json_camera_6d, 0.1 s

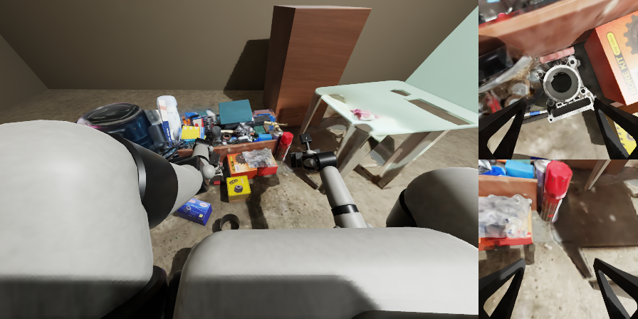R 308 -9 754, 8 -6 100, 98 -17 -9, 89. L -170 11 865, 5 27 96, 99 14 -9, 89. Base. Camera 789, 1 -69 -73
{"right": {"position": [0.308, -0.009, 0.754], "rotation": [-0.173, -0.984, -0.049, 0.982, -0.168, -0.085], "gripper": 0.089}, "left": {"position": [-0.170, 0.011, 0.865], "rotation": [0.163, -0.951, 0.261, 0.985, 0.144, -0.091], "gripper": 0.089}, "base": [0.000, 0.000, 0.000]}

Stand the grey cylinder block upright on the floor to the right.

{"right": {"position": [0.309, -0.010, 0.755], "rotation": [-0.173, -0.984, -0.049, 0.982, -0.168, -0.085], "gripper": 0.089}, "left": {"position": [-0.167, 0.012, 0.872], "rotation": [0.161, -0.947, 0.277, 0.985, 0.137, -0.103], "gripper": 0.089}, "base": [0.000, 0.000, 0.000]}
